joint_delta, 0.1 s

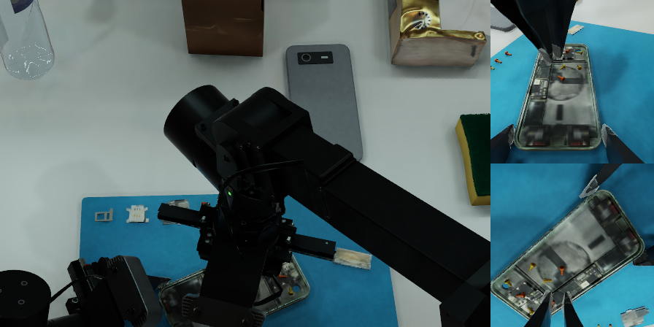R joints 40 129 105 -69 -3 -125, 319 -18 42, -7 4 -100, 26 97 2, 11. L joints -27 108 21 58 35 20, 275 52 12, 38 -83 -41, -91 -41 0, 73. Camera 3 0 860, 47 -2 -88, -1 -100 2

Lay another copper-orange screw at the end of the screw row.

R506489483504486525499 L500500500500500500488
